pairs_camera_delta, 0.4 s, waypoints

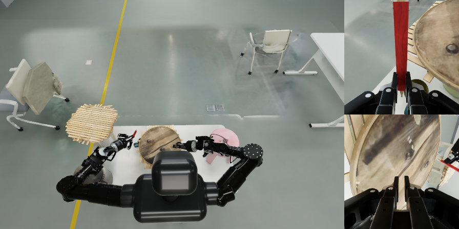R 21 218 1162, -74 13 66, -65 -36 -67, 11. L -285 161 1214, 54 -33 77, 65 75 -14, 13. Camera 1431, 2 -52 -85

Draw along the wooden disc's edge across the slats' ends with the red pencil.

R: position x=+7 y=-7 z=+3 rotation rx=-1.3 ry=-1.9 rz=+2.8 grip=+6 | L: position x=-21 y=+19 z=+12 rotation rx=+4.3 ry=-3.3 rz=+16.5 grip=-13
